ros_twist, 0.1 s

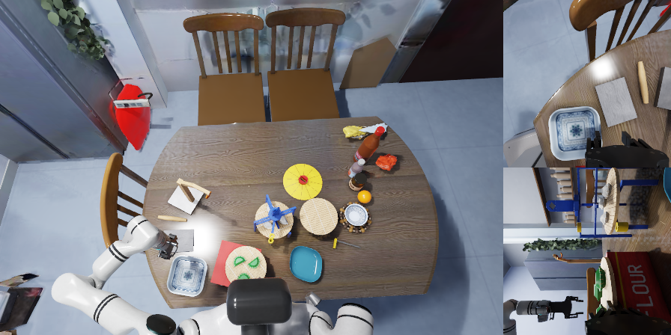R 145 -26 96, 72 69 0, 0 0 -100, 7. L 270 295 170, 0 0 -100, 94 -33 0, 42. Camera 71 -10 1302, 42 -1 -91, -5 -100 -2

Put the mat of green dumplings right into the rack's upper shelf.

right_twist: {linear: {x: 0.007, y: -0.002, z: 0.028}, angular: {x: 0.00, y: 0.00, z: 0.00}}
right_gripper: {position: 0.000}
left_twist: {linear: {x: 0.000, y: 0.000, z: 0.000}, angular: {x: 0.00, y: 0.00, z: 0.00}}
left_gripper: {position: 0.042}
